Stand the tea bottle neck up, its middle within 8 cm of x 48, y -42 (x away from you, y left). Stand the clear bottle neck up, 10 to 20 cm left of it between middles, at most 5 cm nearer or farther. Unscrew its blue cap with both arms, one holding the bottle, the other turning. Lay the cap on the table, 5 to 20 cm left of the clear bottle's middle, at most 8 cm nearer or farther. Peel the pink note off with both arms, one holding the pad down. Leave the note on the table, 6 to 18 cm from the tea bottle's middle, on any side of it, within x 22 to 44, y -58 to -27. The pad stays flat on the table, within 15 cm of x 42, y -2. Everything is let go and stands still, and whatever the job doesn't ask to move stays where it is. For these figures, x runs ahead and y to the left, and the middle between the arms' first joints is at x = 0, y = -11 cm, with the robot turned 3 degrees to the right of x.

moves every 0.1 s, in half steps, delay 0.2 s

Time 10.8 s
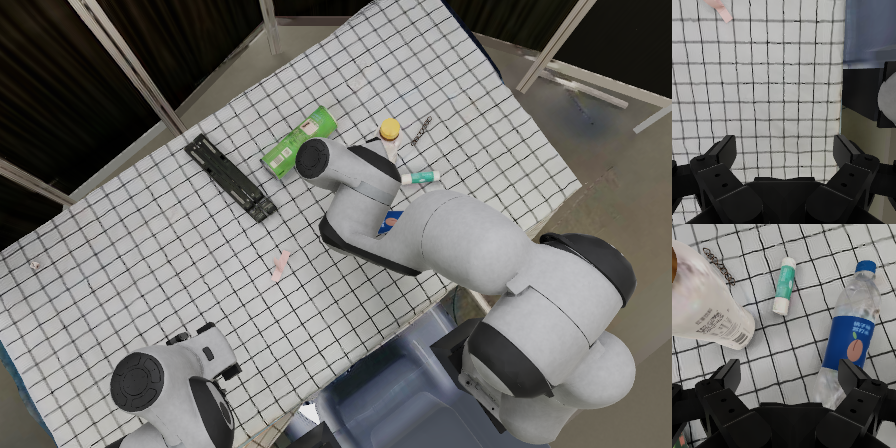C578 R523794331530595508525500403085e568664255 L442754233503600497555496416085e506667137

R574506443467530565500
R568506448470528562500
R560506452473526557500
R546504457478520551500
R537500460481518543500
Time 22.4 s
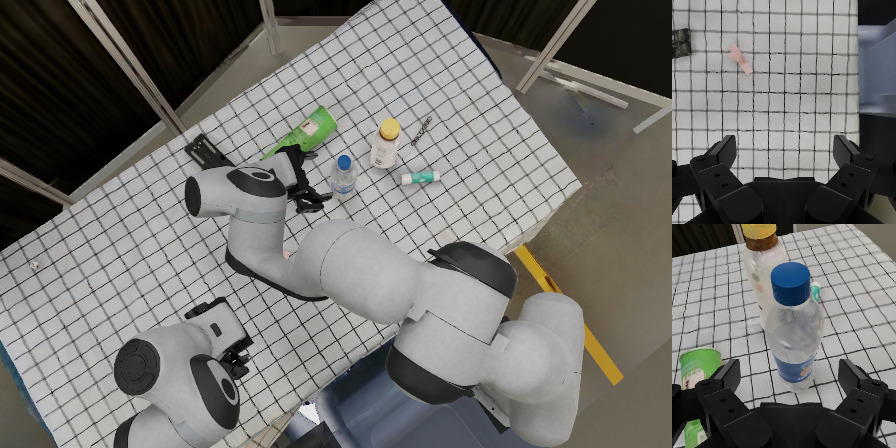C578 R494780335560575526530509405081e542678254 L455762254523596514556499417085e496662147

R540408507487542575480 L564574663530500455500
R545416503488538571489 L561574664529500457500
R547422500489536566500 L559578667529498457500
R544432497492530558500 L558580669530498460500
R541440495493526550500 L556582670531498461500
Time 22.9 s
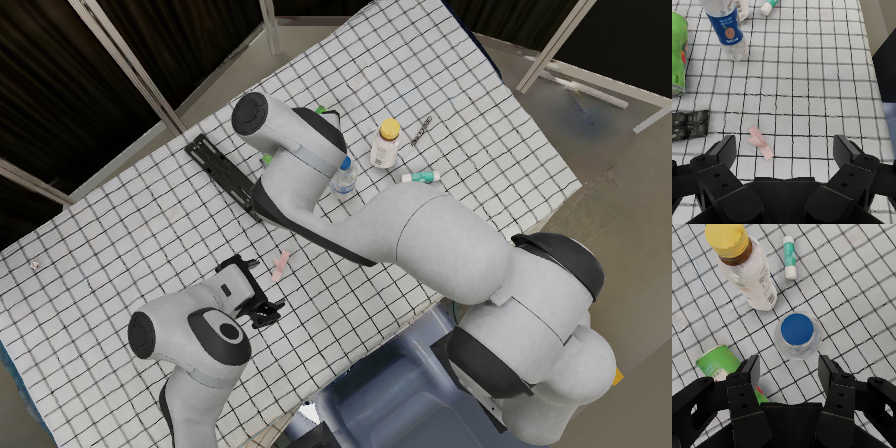C578 R497767339526596506500506400052e560667255 L471773280550580533557498418085e483660170

R535450493495520541500 L558582671531500461500
R528456493496516532500 L561582671531500458500
R522466494499510522500 L558576661531502461500
R518472496501506516500 L557574653529500464500
R515476496502504511500 L546566633525500469500
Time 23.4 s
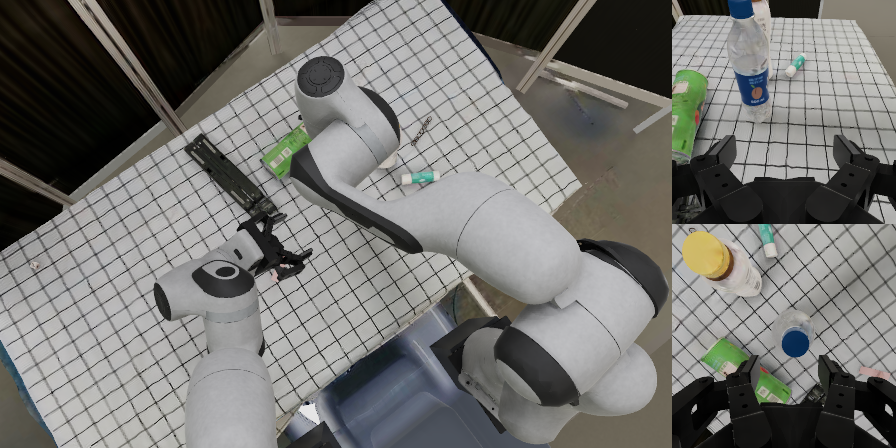C578 R501761339505600499486500401052e572663253 L483785308567557548559498419085e477667199

R516478499501502508500 L538556617523500472500
R516478502502502507500 L526542593519500477500
R516476502502502507500 L516532576517500480500
R514478501504502505500 L507520552512500487500
R513482499 L500512534510500493500
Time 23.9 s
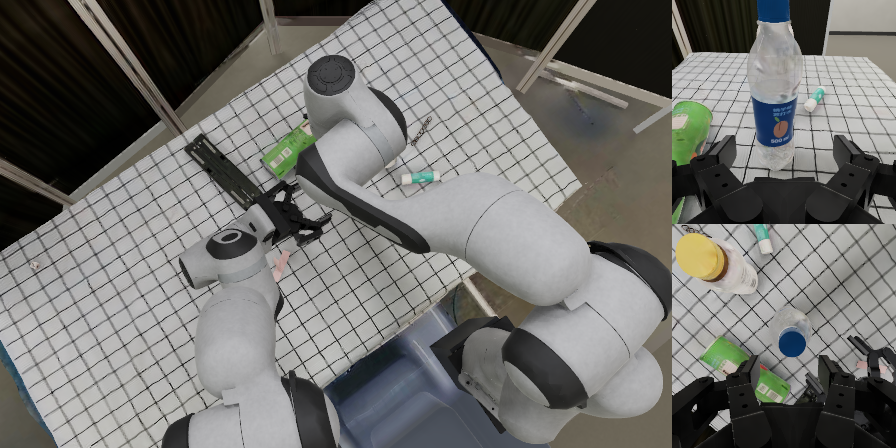C578 R501761338502600499485499401052e575662252 L492794326575539554559498419085e474679218

R507490498 L497506520508498496500
L498504516505498496500
R500504500 L499502512505500496500
R499506504 L500504510505500496500
R501506506 L500506507
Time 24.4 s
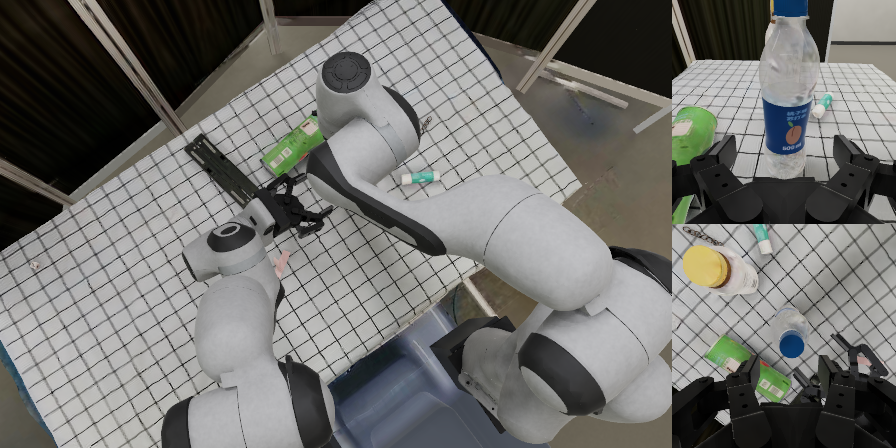C578 R503758338499600499484499401052e578661250 L492795329575537555559499419085e472682222

R500504507 L499506504
R500502507 L500506503
R498502506
R496502505
R496502505
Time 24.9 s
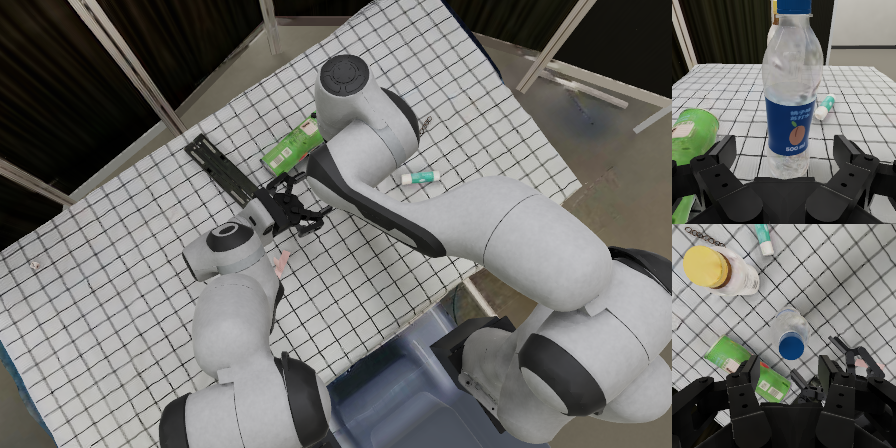C578 R503758338500600500485500401052e578661250 L492796330576534555559499419085e471683223

R496500505
R496498505
R498496503
R498496503
R499496502
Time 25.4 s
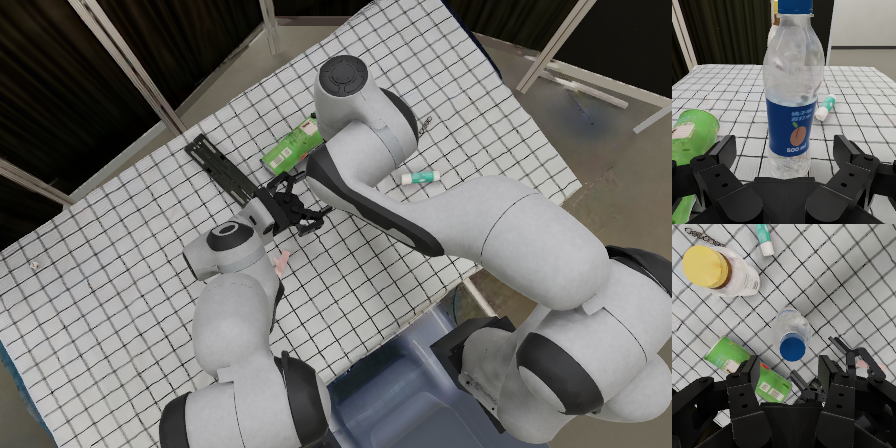C578 R503759338500600500485500401052e578661251 L492796330576534555559499419085e471684223

hold
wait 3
R502514497 L513504502
R506528495 L527508507
R509542494 L546518521
R511554491 L561528532
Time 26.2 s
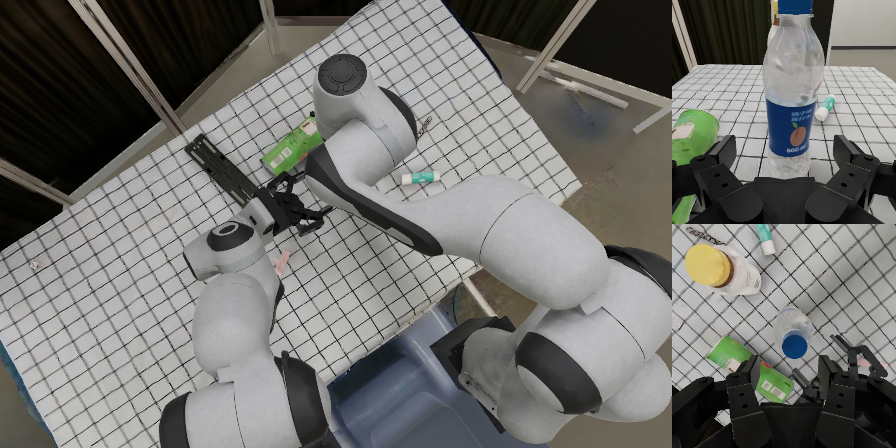C578 R503759339500600500484501401052e577661251 L493796330576534555559499419085e471684223

R511554491 L564538542
R510550490 L560542547
R507534490 L547538544
R504518491 L533534539
R503508492501498506500 L518526530
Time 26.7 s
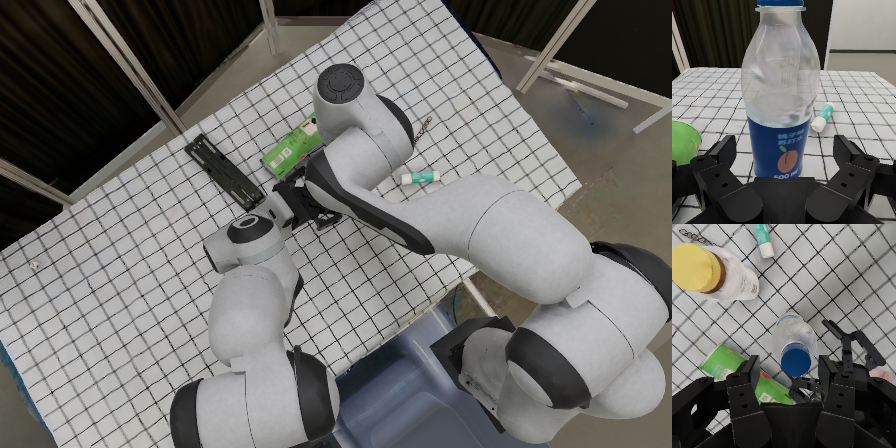C578 R504767338503600500484501401052e575662252 L504798334577533555559498419085e474686226

R500504493500498507500 L506520522
R501504491500498507460 L500516517499498504460
R501506491498498506460 L498514513499498504460
R503506490498498506460 L500512510499498504460
R501502488499498504461 L502510507500500503460
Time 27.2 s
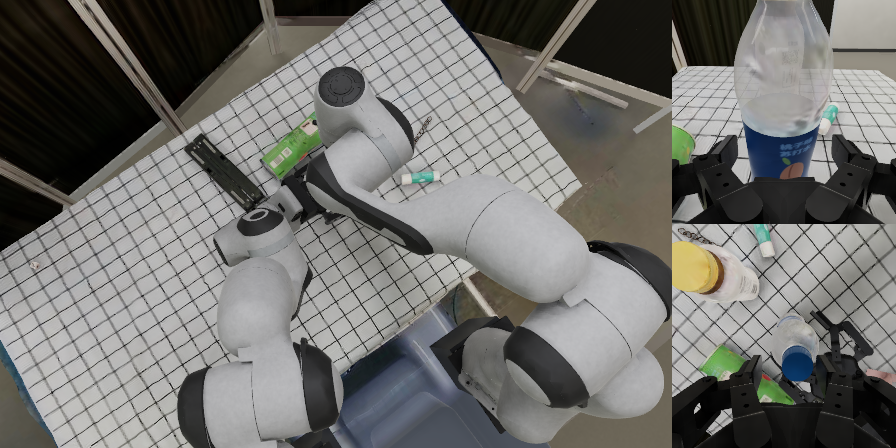C578 R504768339502600501484501401039e575662252 L506801338576533555559499419073e475689229

R501498491499498504470 L503506502499500502460
R500496493498498503473 L502502501500500500460
R499494492499498502473 L500502500500500500460
R496494492499498502473 L500502500500500500460
R496494492 L498502499498500499460
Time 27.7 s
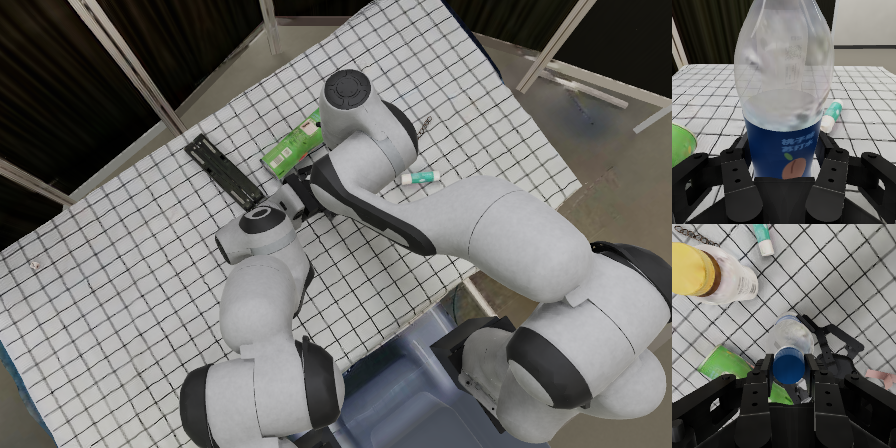C578 R505769338500600501484501401027e575662252 L507801339576534555559500419053e475690229

R496494492
R496494492
R496494492
R496494492
R496496492
R496496492497476500490
R496496492498452499490
R496494492498410499490
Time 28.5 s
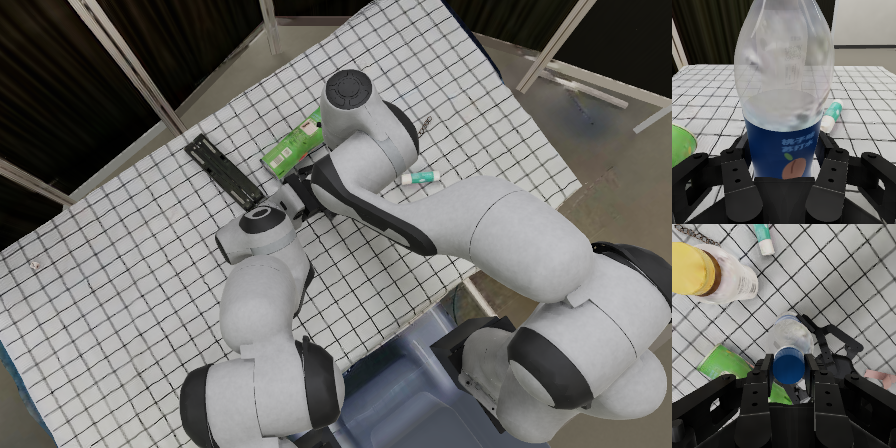C578 R505769338500600501487501401027e576662252 L507801339576534555559500419053e475690229

R498494493498382499490
R498494493498404499490
R498494493498392499490
R496492495498382499490
R496492495498404499490
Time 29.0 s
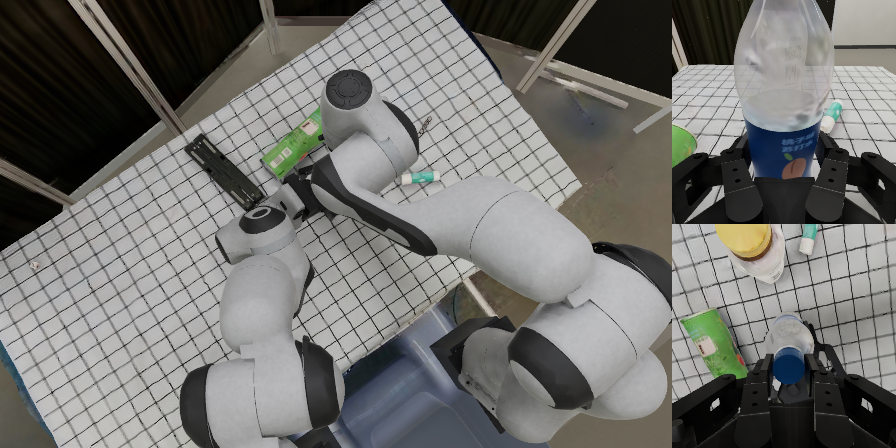C578 R505769338500600501545501411027e576662252 L507801339576534555559500419053e475690229

R496492495498392499490
R496490495498382499490
R496490495498404499490
R499492494498394499490
R499496494498382496490
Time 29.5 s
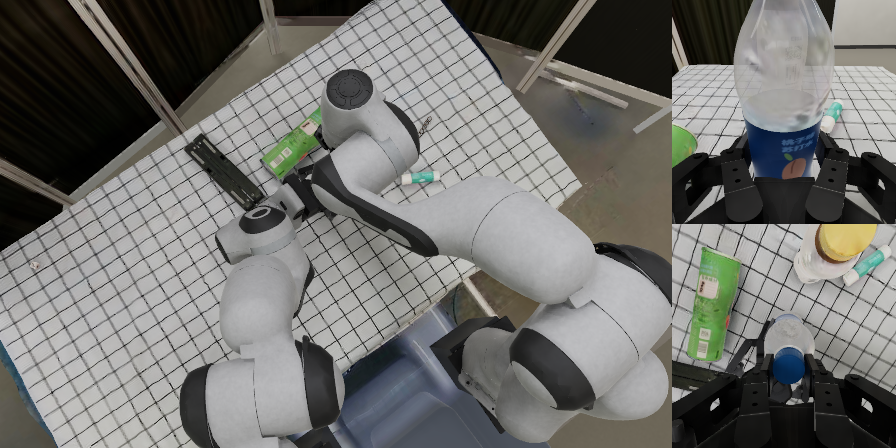C578 R505768338499600501590501456027e576661251 L507802339576534555559500419053e475690229

R501500496498404496490
R500498497498420496490
R500494497498434496490
R500480497498448496490
R500468497498462496490
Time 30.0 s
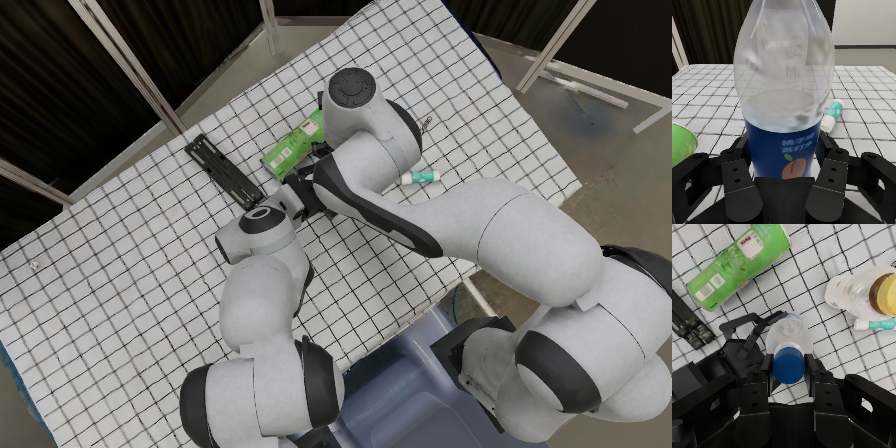C578 R505766338498600501598502520027e578661250 L507802339576534555559500419053e475690230

R501462498496478495490
R502462507499490494490
R505476514499498494490
R507488518500500493490
R509498519500502493490
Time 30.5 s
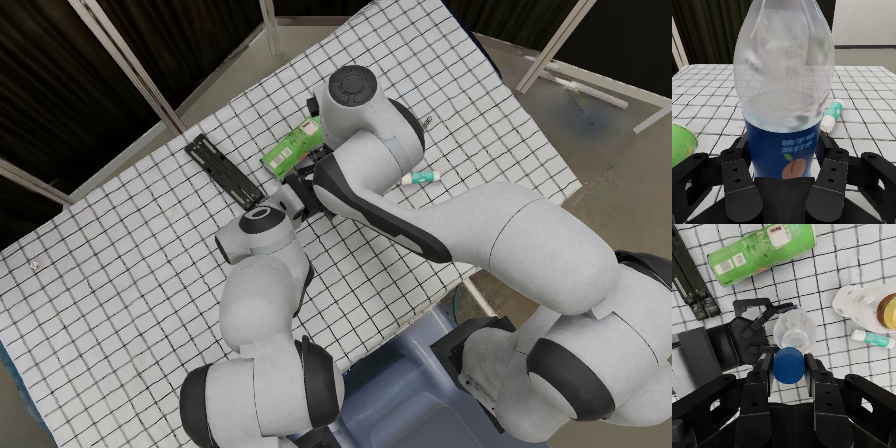C578 R504760335497600500593503536027e580660249 L507802339576534555559500419053e475690230

R507504520499502492490
R507504520499502492490
R507504520500502493490
R503504522500502493490
R503506520502502494490
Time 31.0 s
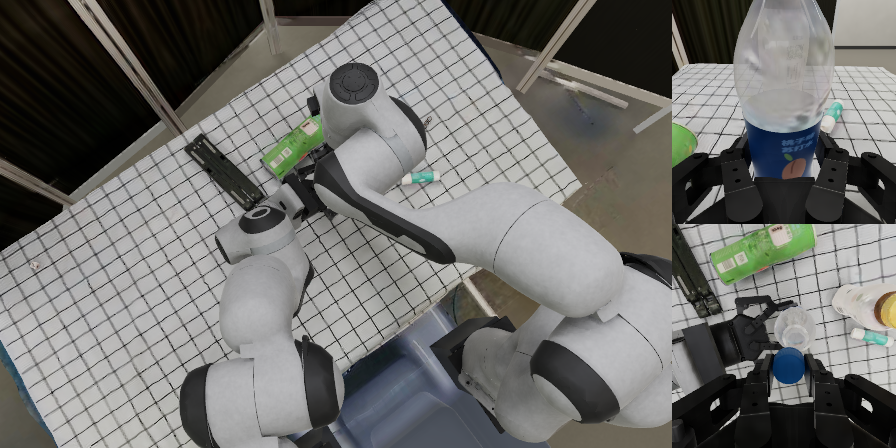C578 R504759335497600499593503537027e581660249 L507802339576534555559499419053e475690230

R503506517502500494490
R502506511
R501502506
hold
R501496498
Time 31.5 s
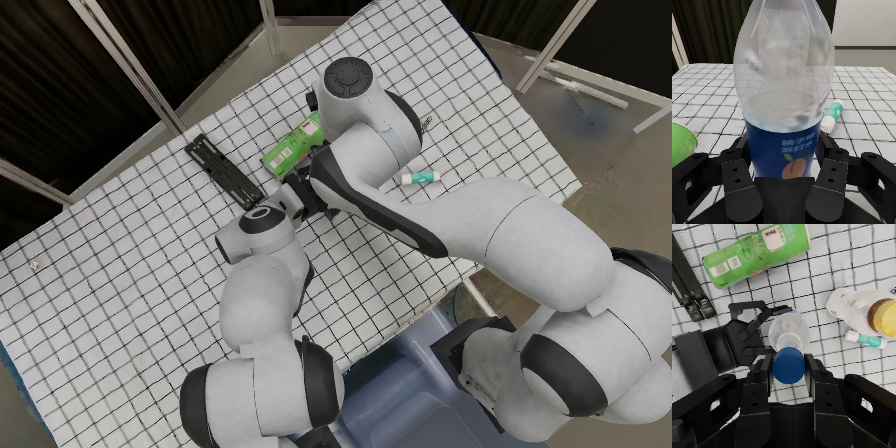C578 R505760337500600500593500537027e579661250 L507802339576534555559499419053e475690230

R501496496
R501498496
R501498496
R501498496
R502498494
R502498494
R502498494
R502498494
R502500494
R501500496
R501502496
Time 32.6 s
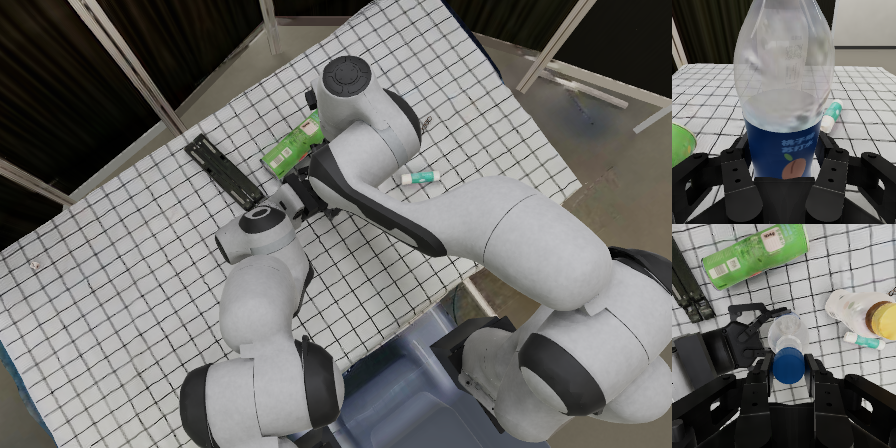C578 R505759338500600500593500537027e578661250 L507802339576534555559499419053e475690230

R502504497
R502504497
hold
hold
hold
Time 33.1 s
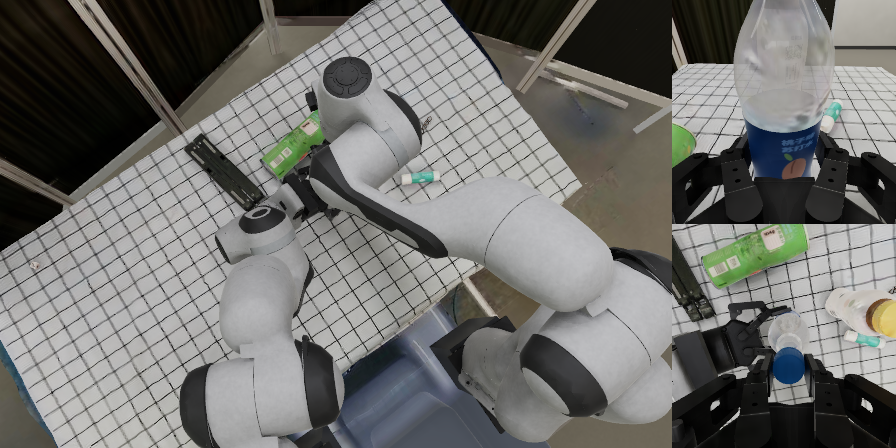C578 R505759337500600500593500536027e579661250 L507802339576534555559499419053e475690230

hold
hold
L498500499500500500532
L498500499500500500532
L498500499500500500532
L499496502502498501525
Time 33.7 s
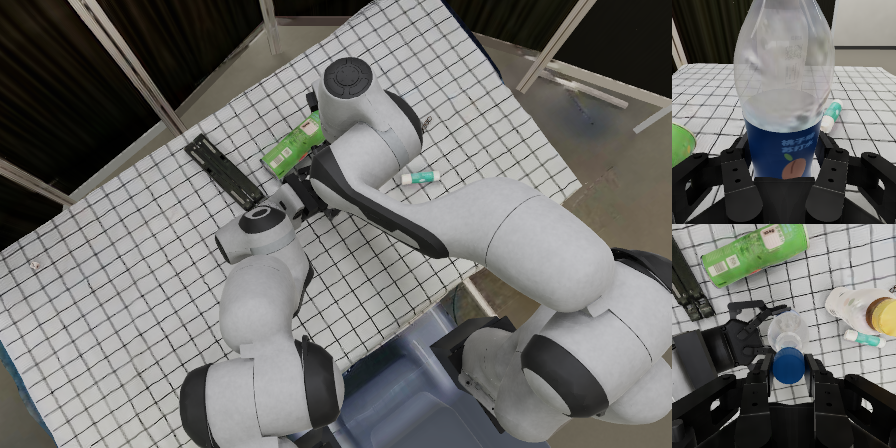C578 R505759337500600500593500536027e579661250 L507802338576534555559498419060e475690230

L485480497502498501516
L471470489502496501508
L446460468497490500500
L429452448492486497500
L421452432482476494500
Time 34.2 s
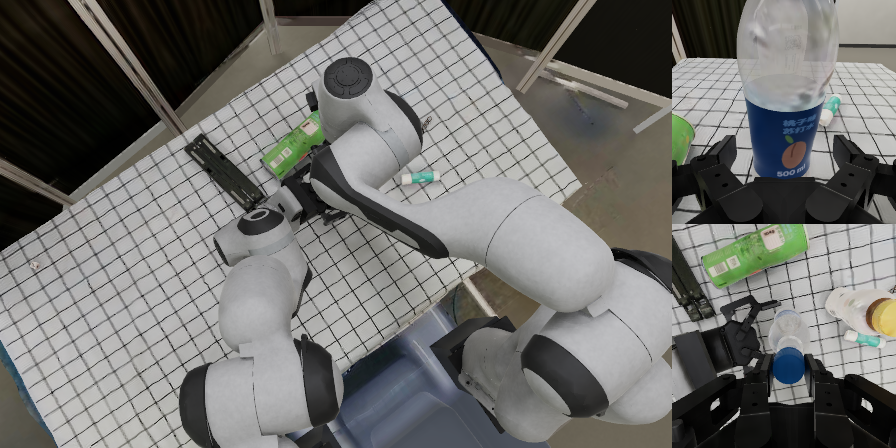C578 R505759337500600500593500536027e579661250 L505804337576535555559498420085e475690229

L423456422476466492500
L431464418465456490500
L437472417458446489500
R488498486 L441476417454440489500
R477498471500504500490 L443476416453436490500
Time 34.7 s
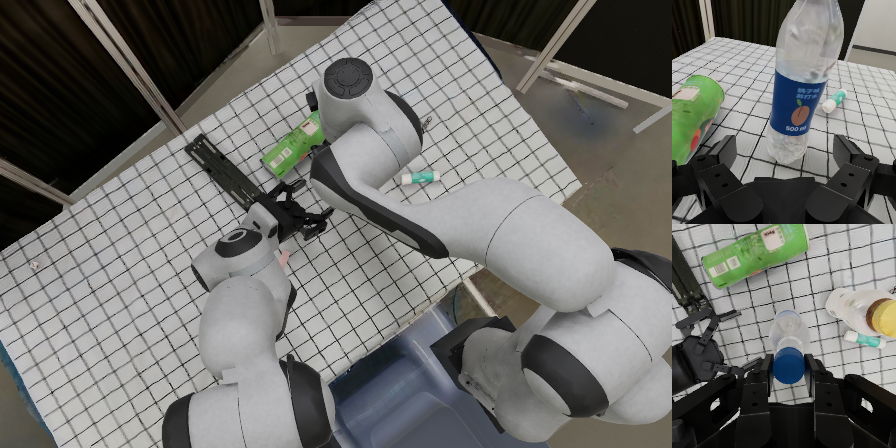C578 R505759337500600500593500536027e579661250 L489801326566542562574481435085e473681220

R459512448 L444476414451436489471
R445526430500506500490 L447478414451434489471
R437564424500508500490 L451478415452434487474
R434598424500508500490 L455480415452434487483
R439632441498508499490 L461482414452436487493
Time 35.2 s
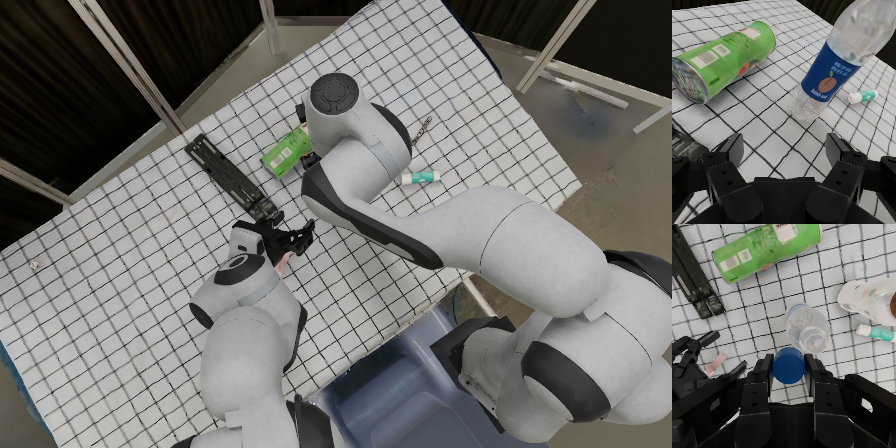C578 R499761330500600500594500534027e578661249 L478801313546558567589463472068e476672210

R443656456498506499490 L464484414452436487500
R447668474496506499490 L465486412452436487500
R449672482496506499490 L466486411452438487500
R453664490496506499490 L468486415455444490500
R454652496 L469486420460448490500
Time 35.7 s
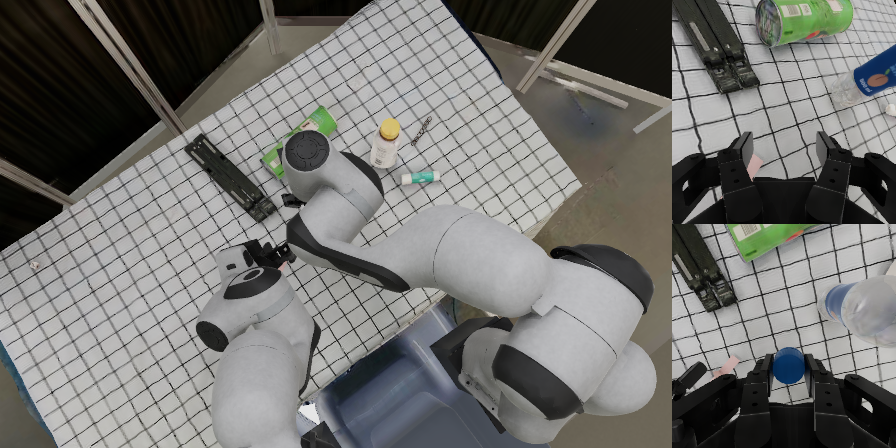C578 R489784319500600501595499532027e568664251 L469802299525576560586454522056e480667201

R460632498 L473486428466454492500
R462614502 L477486436472460494500
R467596508 L483484448480468497500
R470584510496506502490 L486484458484474498500
R475572514496506502490 L491482471492482501500
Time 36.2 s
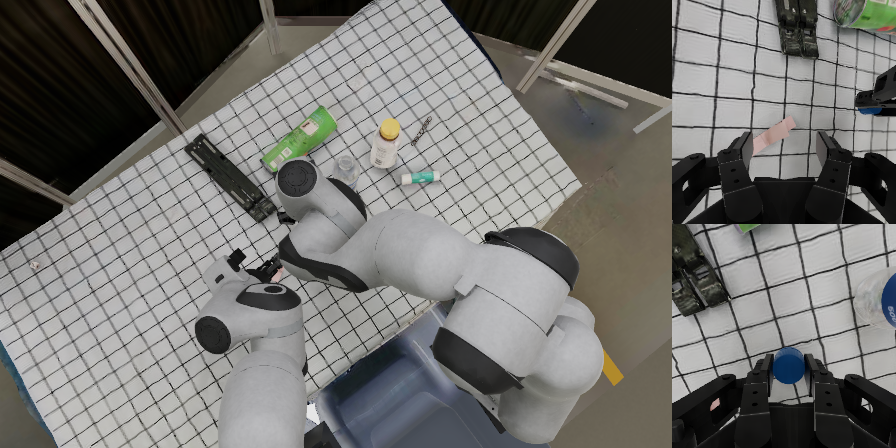C578 R484811316501600501595498531027e551672258 L462803286515589543570460558056e481664195

R479566515496506502490 L491482481496488502500
R481546513496504502490 L494482488500494503500
R481532513496504502490 L495482494
R482520511496504502490 L494484495
R482512511495504504490 L494484495
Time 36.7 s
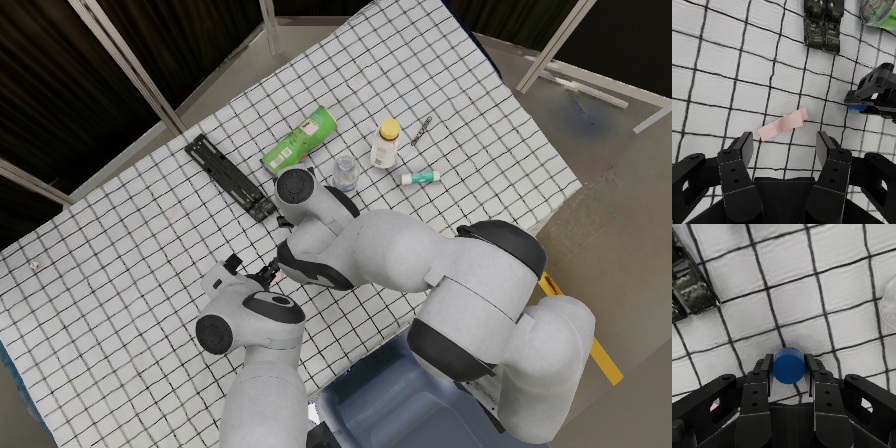C578 R483820316502600502596498529027e545677261 L462803283514591539566462565056e482663192

R483510510495504504490 L495484496
R484512508495502504490 L498488496
R487512508 L500494497
R492512504
R496508502
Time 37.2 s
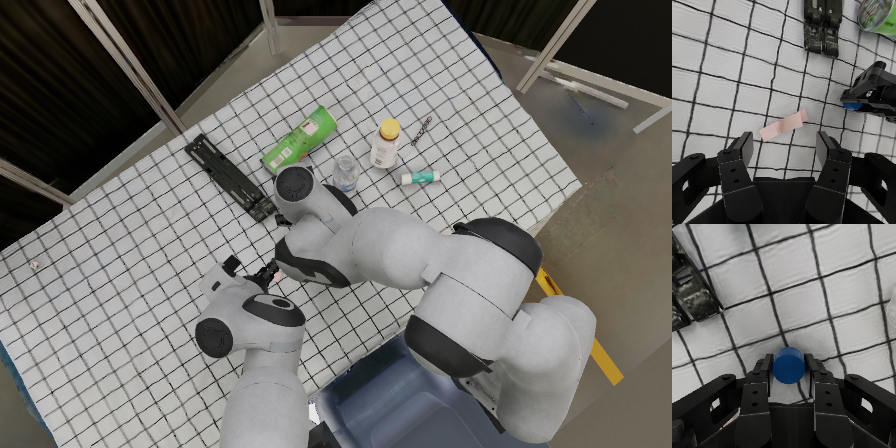C578 R481821317500600501596500527027e544678262 L461800282512591541566462565056e482663190

L502504501
L500502503
L502502504
L500502503
hold
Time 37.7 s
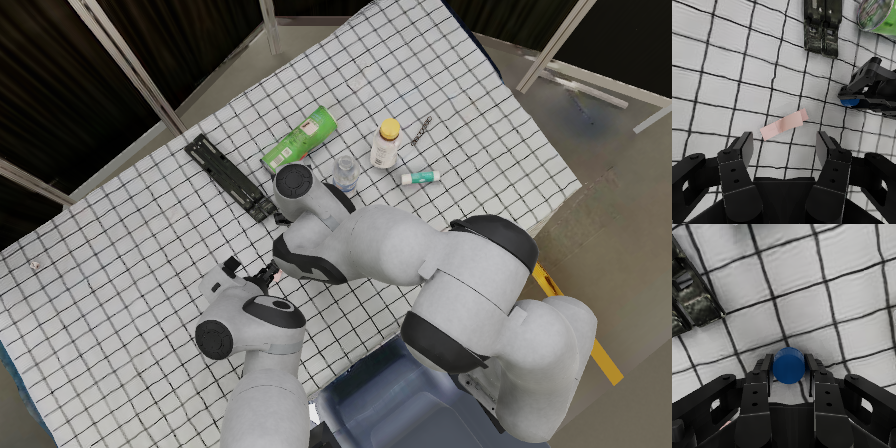C578 R481822318500600500596500527027e544679263 L461800282512591540566462565056e482662190

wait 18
R500500500500498500517
R500500500500498500517
R500500500500498500517
R501498498500500500510
R501480498498500499500
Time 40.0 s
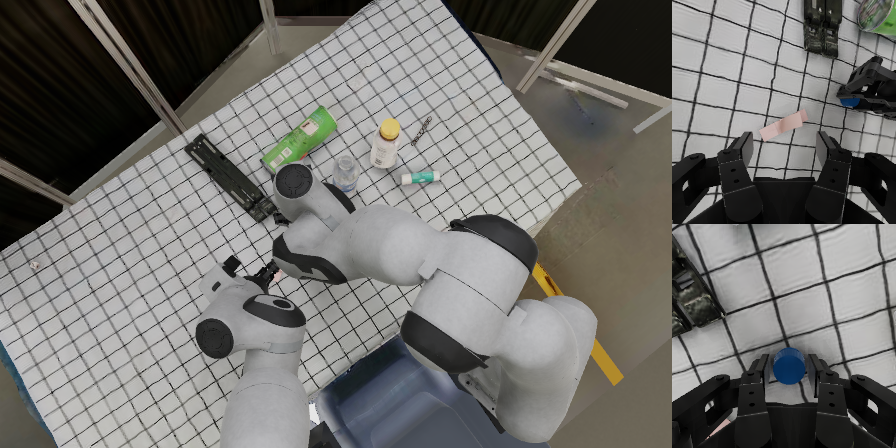C578 R481822318500600500596500528038e544679263 L461800282512591540566462565056e482662190

R502462497497500498500
R502442494492502497500
R504426491488502496500
R505424486479506495500
R503430480474506496500
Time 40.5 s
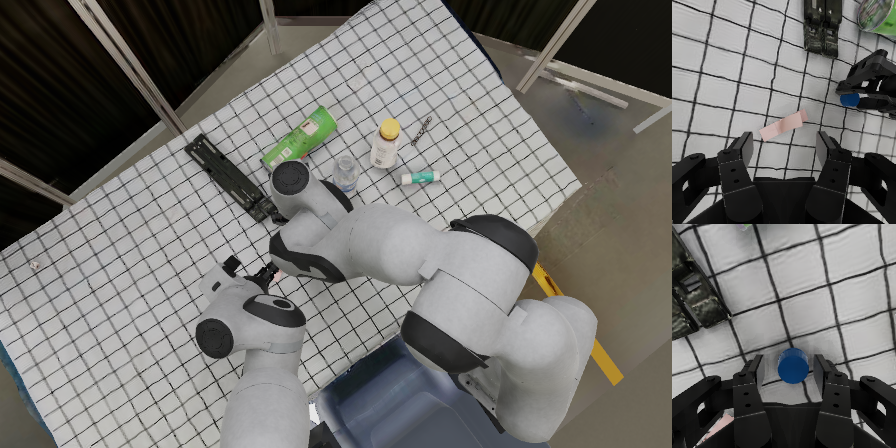C578 R480820318500600498596500528044e544679263 L461800282512591540566462565056e482662190

R498442472463508493460
R494450464456510493460
R485470457448512489460
R476488455442514487469
R470516456443512486478
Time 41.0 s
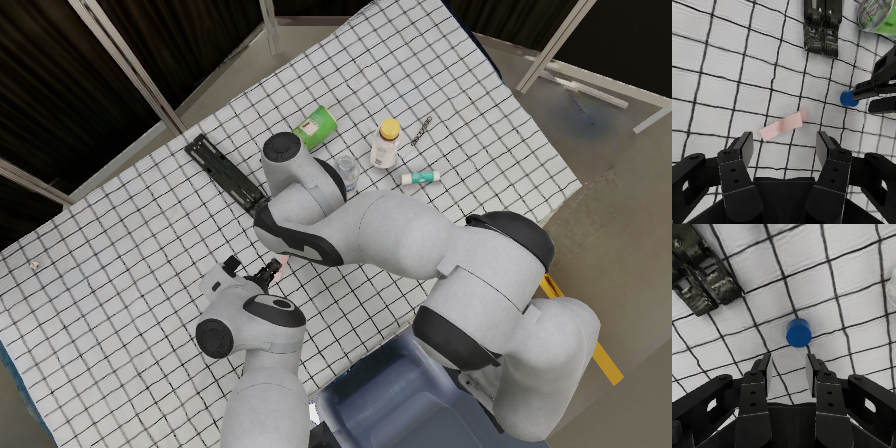C578 R479809314503597478597502522026e547677265 L461800282512591540566462565056e482662190

R466538458445512487488
R468552462452510487500
R470556463459508488500
R478546469470506490500
R480534473479504492500
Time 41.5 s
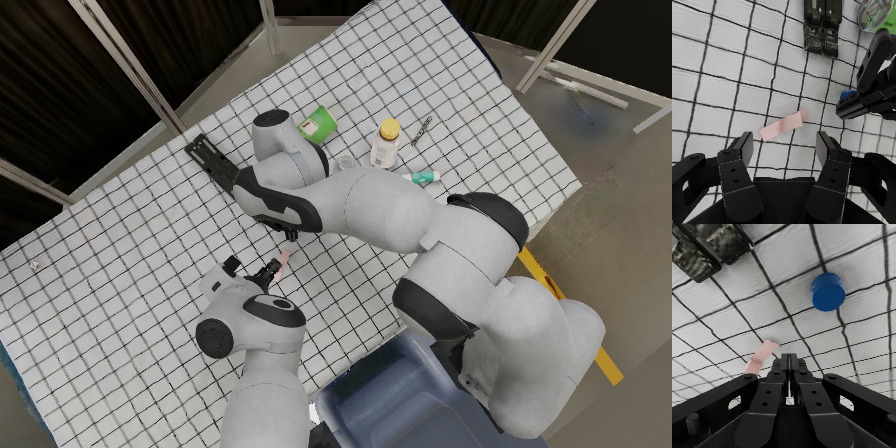C578 R473813304505583444599502513001e542687274 L461800282512591540566462565056e482662190

R489516485488502493499
R496500492492502494499
R501490498496502495499
R504486501
R504488501
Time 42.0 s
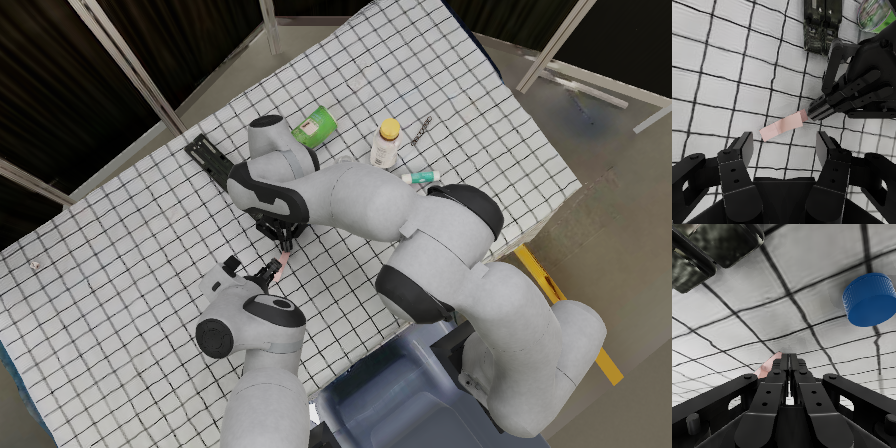C578 R471819300506577437599502511001e538695278 L461800282512591540566462565056e482662190

R506490499
R506492499
R506494499
R506496499
R504498501
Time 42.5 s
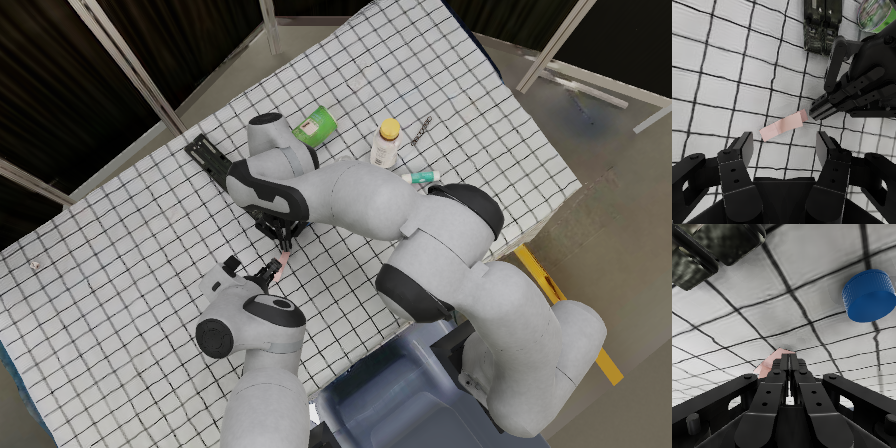C578 R470817300506576436599501511001e538695279 L461800282512591540566462565056e482662190

R504498501
R504498501
R504498501
R504498501
R504498501
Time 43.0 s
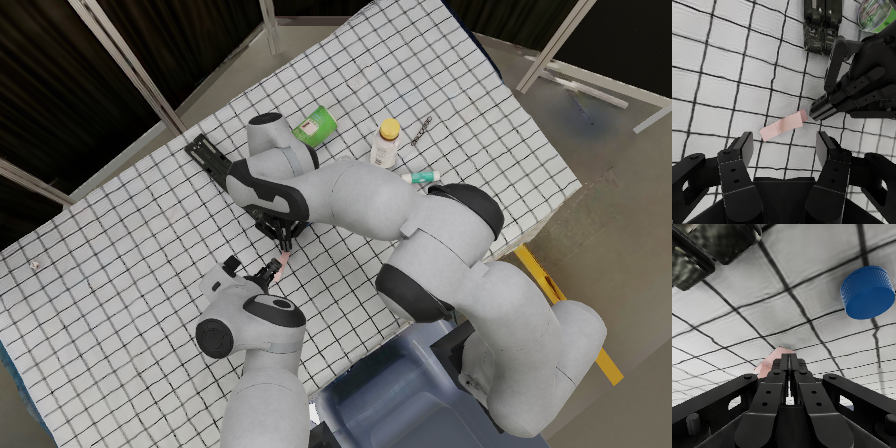C578 R471817300506576436600500510001e538695279 L461800282512591540566462565056e482662190

hold
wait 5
R495502486 L504518508
R489504475 L505534516500502500500
R486508468 L508556526500504503500
R485512467 L510574537500506503500
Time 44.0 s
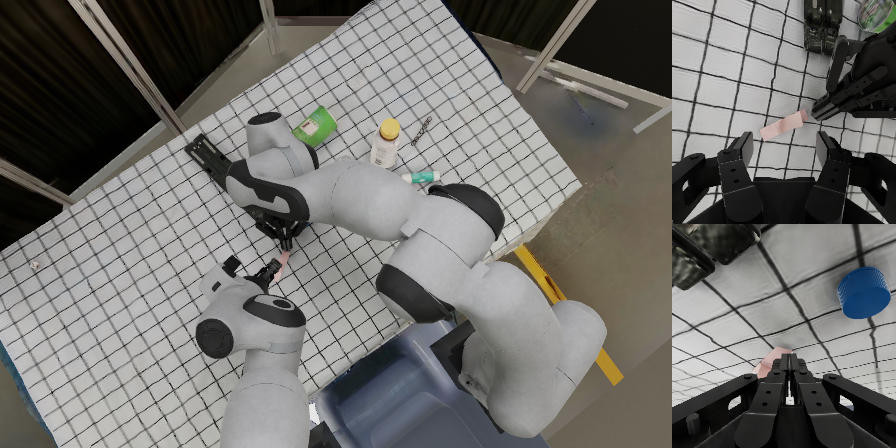C578 R471817300507577436599500511001e538695278 L461801282512591540565462565056e482663193

R488516476 L508574540501506506500
R491520486 L506570539501504506500
R494526495 L501548533
R493530500 L499530524
R493532500 L499514519
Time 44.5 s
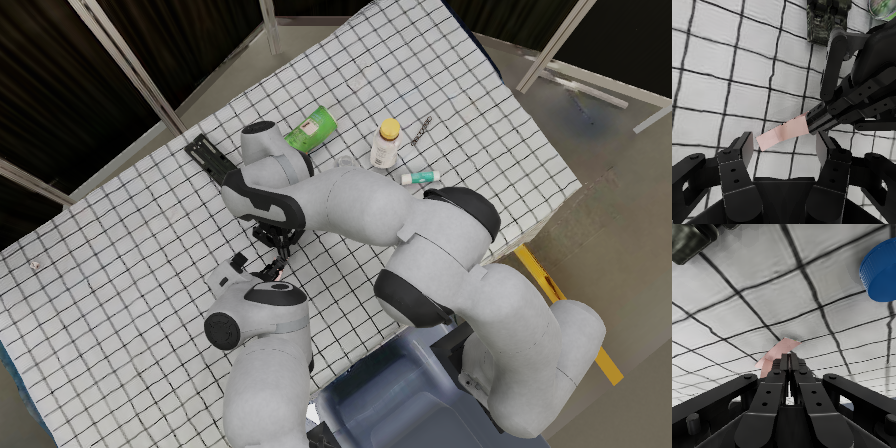C578 R470818296509576436599498512001e537695277 L463812286513591540567462564056e481667202

R490536500 L498506513
R490532500 L500502510500502503460
R489528502 L501502508500502503460
R487524501 L501502506502502501460
R487520501 L499504504502500501460
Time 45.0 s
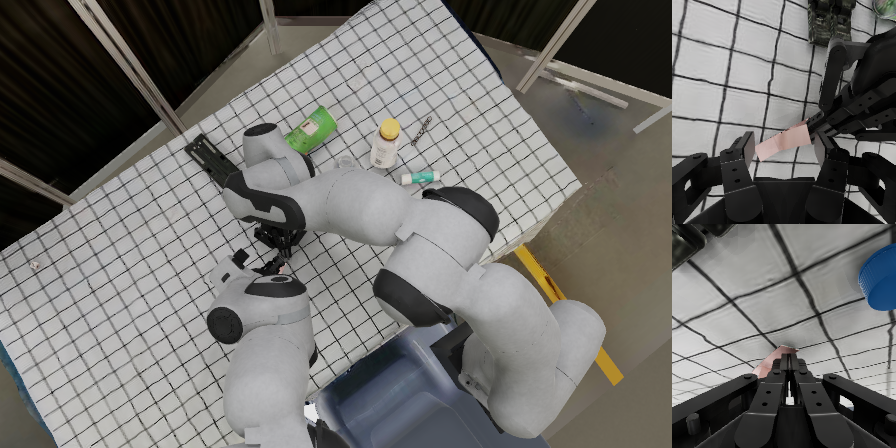C578 R470820295509576436599498512001e536695277 L463813287512591540567463564049e480669206

R486518502 L499504502500500500465
R486518502 L497502500500500500474
R487518501 L497500500500500500484
R489516502 L497498500500500500493
R490516500
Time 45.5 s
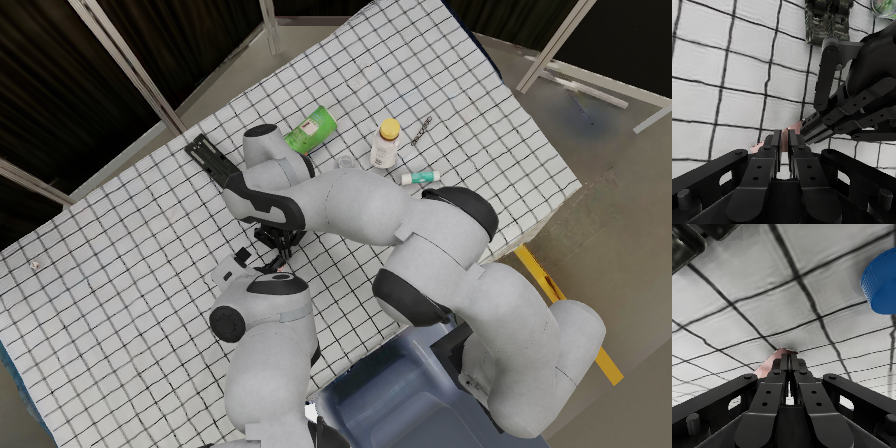C578 R470821296509576436599498511001e536695278 L463814288512591540568463563004e480670206

R490516500
R490516500
R492516501
R492516501
R492516501
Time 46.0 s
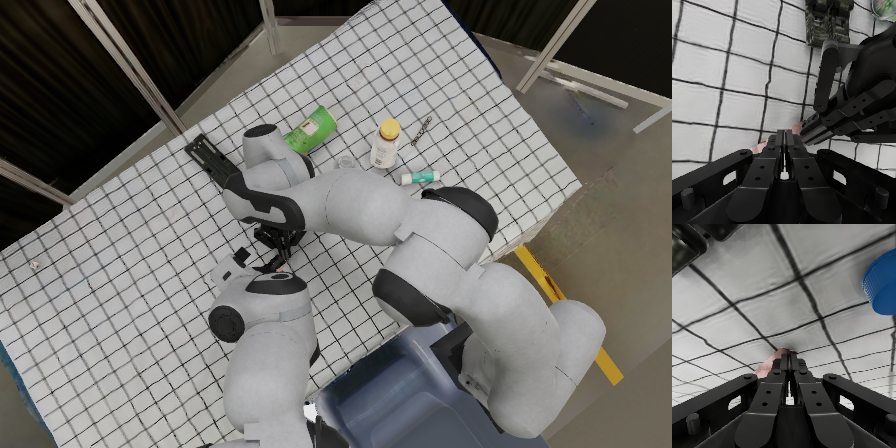C578 R470821296509577436599498511001e536695278 L463813288512591541568463563002e480670207

R490516500
R492516501 L497490490
R492516501 L495480484
R492516501 L492470477
R492516501 L492462470
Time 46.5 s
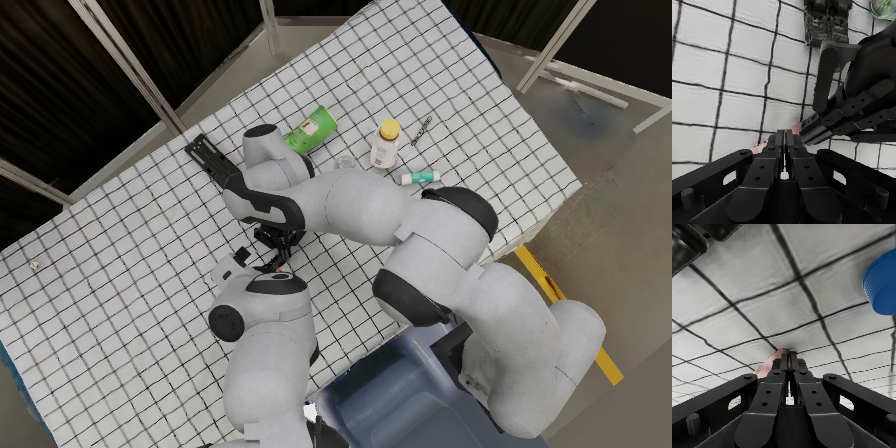C578 R470821296509577436599498511001e536695278 L462813289512591540569463562002e480669206

R492516501 L495448466
R492516501 L499438464
R492516501 L501438468
R492516501 L504440468501496496499
R492516501 L506458472500496493499
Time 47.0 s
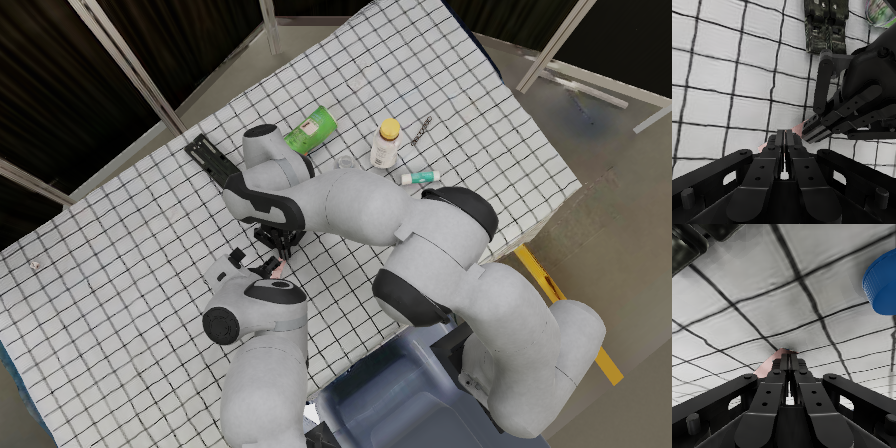C578 R470821296509577436599498511001e536695278 L460808287510591540570465562002e480667201

R492516501 L509474474500498493499
R492516501 L511486478499498492499
R492516501 L511494481499498492499
R492516501 L510496483499498492499
R492516501 L509494484499498492499
